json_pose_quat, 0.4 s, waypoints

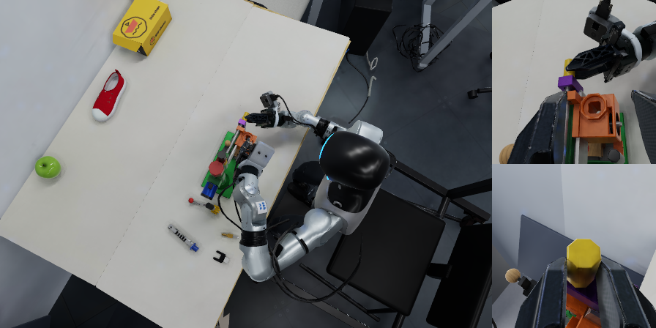R 342 -81 155, 72 53 45, 51 5 -86, 15. L 264 19 268, 28 -83 -48, -93 -10 -36, 39. Camera 156 274 1159, 11 -21 -97, -88 -47 0
{"right": {"position": [0.342, -0.081, 0.155], "rotation": [0.703, -0.494, 0.172, -0.482], "gripper": 0.015}, "left": {"position": [0.264, 0.019, 0.268], "rotation": [0.204, 0.577, -0.640, 0.465], "gripper": 0.039}}

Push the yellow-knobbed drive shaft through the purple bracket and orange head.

{"right": {"position": [0.341, -0.080, 0.155], "rotation": [0.704, -0.494, 0.170, -0.481], "gripper": 0.040}, "left": {"rotation": [0.205, 0.577, -0.640, 0.464], "gripper": 0.040}}
